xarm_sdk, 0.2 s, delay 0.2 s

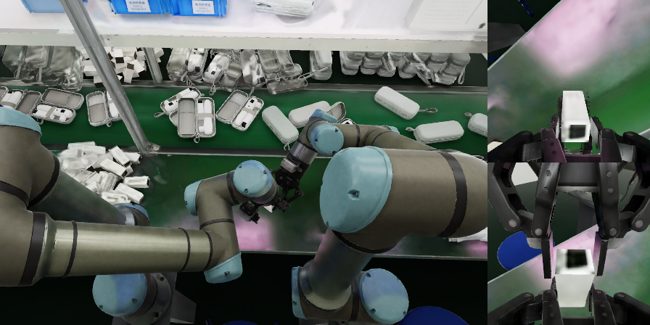R 280 -64 75, -60 47 -65, 62 78 0, 33. L 275 -60 124, 27 -21 -94, 62 78 1, 43. Camera -92 14 964, 50 1 -86, 3 -100 0
right.set_servo_cartesian([279.6, -63.6, 74.9, -179.9, -49.7, 141.4])
right.set_gripper_position(323)
left.set_servo_cartesian([274.9, -59.8, 123.7, 179.7, 20.1, 141.3])
left.set_gripper_position(414)

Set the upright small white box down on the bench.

right.set_servo_cartesian([282.7, -66.3, 69.6, -179.8, -49.8, 141.6])
right.set_gripper_position(1)
left.set_servo_cartesian([271.5, -57.0, 134.9, 179.6, 20.0, 141.3])
left.set_gripper_position(848)
